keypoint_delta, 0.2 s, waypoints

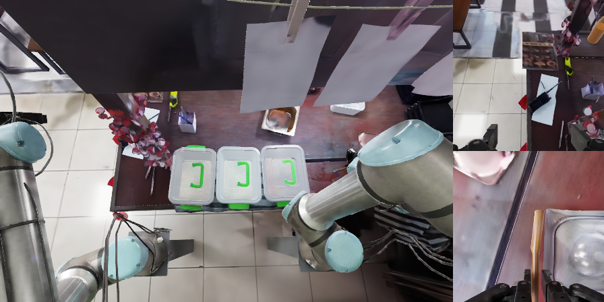R 549 1015 298, 3 100 1, 32 0 -95, 17. L -545 571 305, 0 89 46, 100 -1 3, 88. Camera 1094, 0 94 35, 100 0 0

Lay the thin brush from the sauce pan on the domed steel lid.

R516515478506500485496500517 L500500500504500500495500500
